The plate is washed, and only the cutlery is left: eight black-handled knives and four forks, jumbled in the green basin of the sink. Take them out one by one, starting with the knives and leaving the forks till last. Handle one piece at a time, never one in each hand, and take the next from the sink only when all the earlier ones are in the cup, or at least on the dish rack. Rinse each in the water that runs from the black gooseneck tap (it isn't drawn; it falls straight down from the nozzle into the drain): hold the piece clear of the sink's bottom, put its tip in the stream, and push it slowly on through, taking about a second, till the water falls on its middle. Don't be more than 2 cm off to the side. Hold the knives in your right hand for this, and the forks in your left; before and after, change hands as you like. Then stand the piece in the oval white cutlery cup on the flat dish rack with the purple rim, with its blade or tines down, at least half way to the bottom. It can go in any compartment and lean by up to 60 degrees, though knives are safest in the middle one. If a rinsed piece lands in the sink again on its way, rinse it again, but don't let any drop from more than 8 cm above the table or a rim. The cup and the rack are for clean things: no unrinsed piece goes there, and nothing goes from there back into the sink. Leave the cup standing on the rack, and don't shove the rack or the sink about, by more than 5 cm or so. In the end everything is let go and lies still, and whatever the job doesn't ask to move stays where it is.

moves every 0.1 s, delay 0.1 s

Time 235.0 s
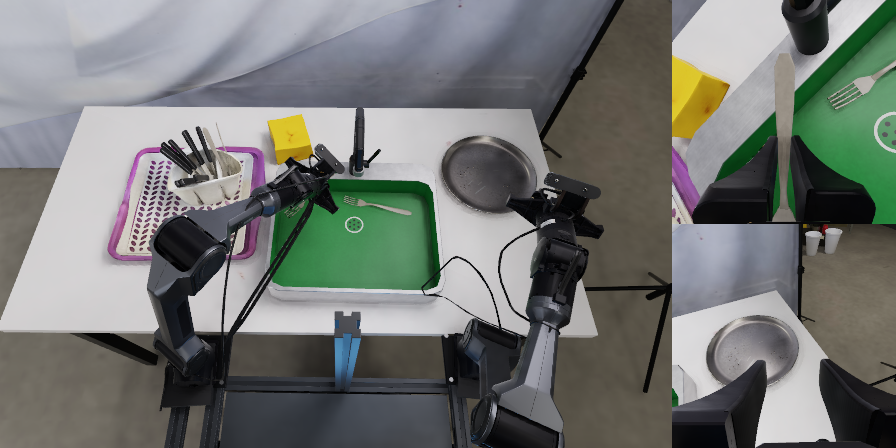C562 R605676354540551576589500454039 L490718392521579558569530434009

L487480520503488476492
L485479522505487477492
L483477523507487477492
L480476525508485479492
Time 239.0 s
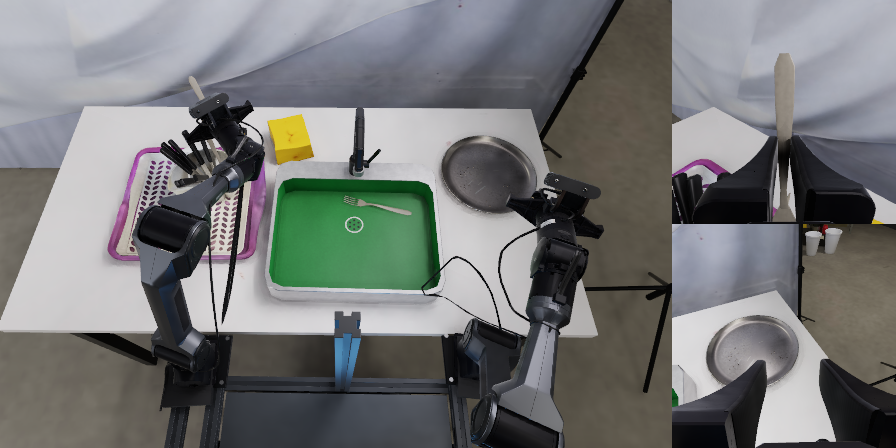C562 R605676354540551576589500454039 L424681424445516582583496556009

L490503496499496501492
L492502497499497501492
L494502498
L497502499
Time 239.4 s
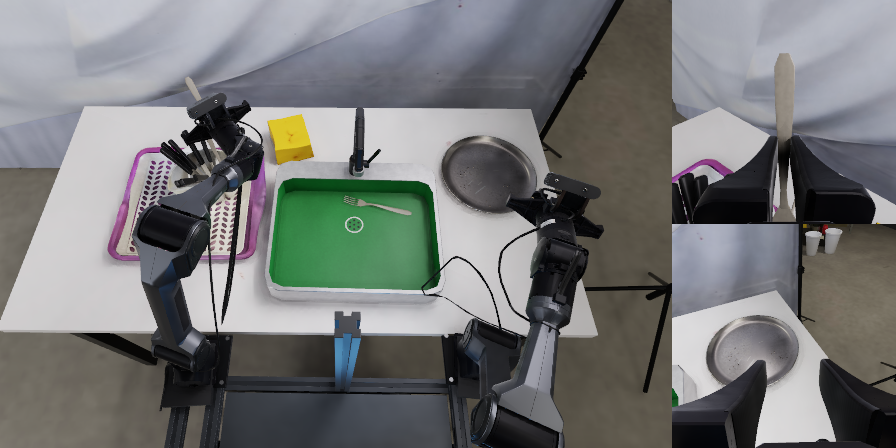C562 R605676354540551576589500454039 L422681423442516580581497559009

L499502499
hold
hold
L497508497500496501492
L494515495499493501492
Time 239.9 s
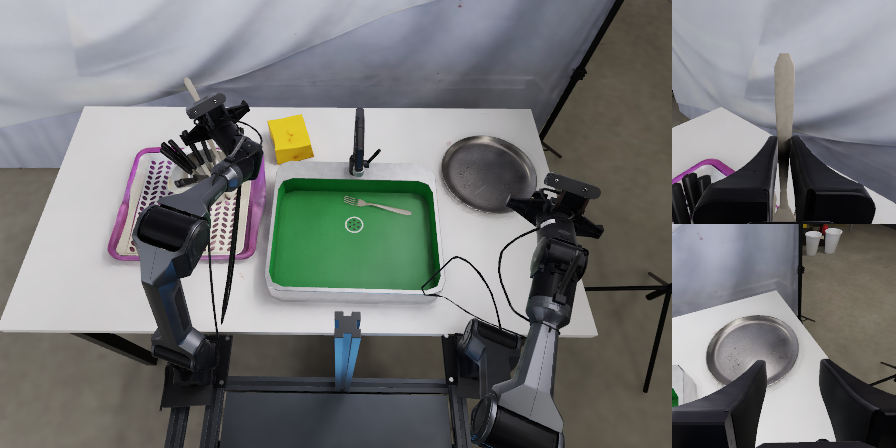C562 R605676354540551576589500454039 L421681423441516580580498560009

L494522493499492501492
L497526492500492500492
L504532490501496500492
L509535489
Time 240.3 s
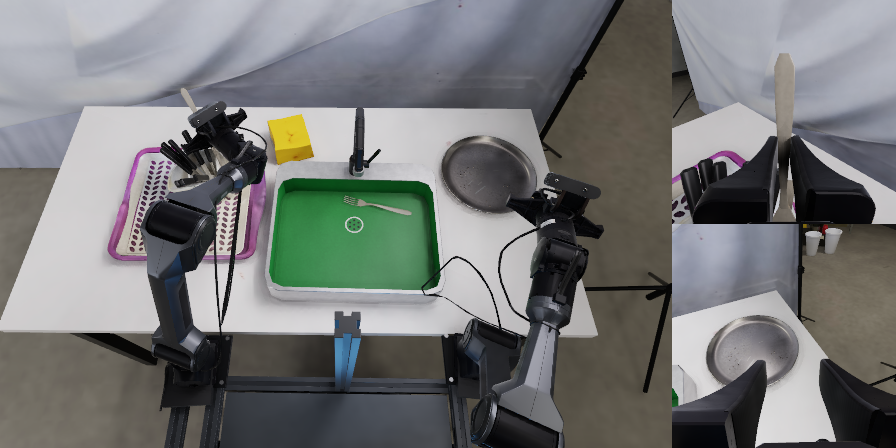C562 R605676354540551576589500454039 L418690420433516573574500568009

L511531491
L512525494
L511519496
L510516496
